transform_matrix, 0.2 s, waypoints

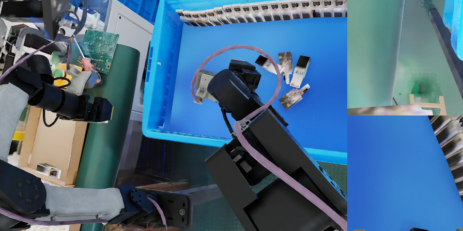R 327 46 163, 59 48 -65, 80 -38 45, 50. L 229 385 254, -11 -1 -99, -3 -100 2, 81. Camera 147 -192 882, 11 48 -87, 6 -88 -47
right matrix: 0.031 0.805 0.593 0.327 0.793 -0.381 0.476 0.046 0.609 0.455 -0.650 0.163; gripper: 0.050
left matrix: 0.994 -0.029 -0.109 0.229 -0.031 -0.999 -0.013 0.385 -0.109 0.016 -0.994 0.254; gripper: 0.081

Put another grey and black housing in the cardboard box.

right matrix: 0.353 0.854 0.382 0.345 0.711 -0.511 0.484 -0.014 0.608 0.101 -0.787 0.146
left matrix: 0.978 -0.138 -0.157 0.186 -0.138 -0.990 0.012 0.445 -0.157 0.010 -0.988 0.275; gripper: 0.066
